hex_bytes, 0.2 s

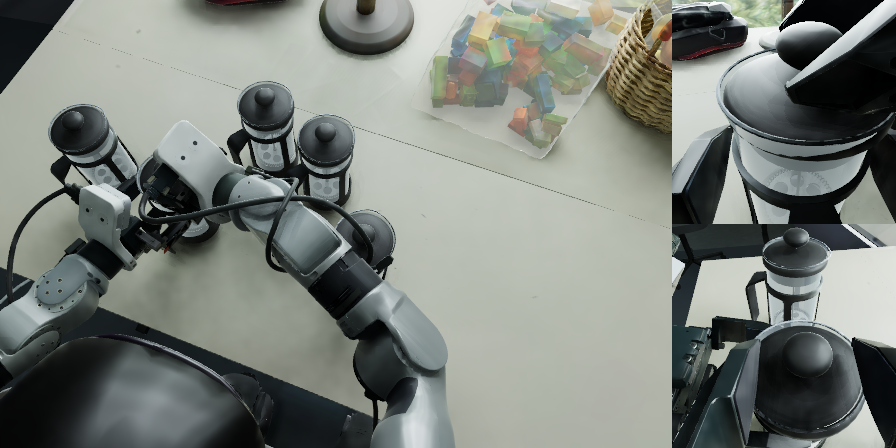R -203 528 294, -81 33 48, 51 -1 86, 49. L -206 571 292, 52 15 84, 85 0 -53, 69. Camera 686, 0 92 39, 100 0 0

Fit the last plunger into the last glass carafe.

87B7CB7D78107EC7E867C8008008008008008005D5
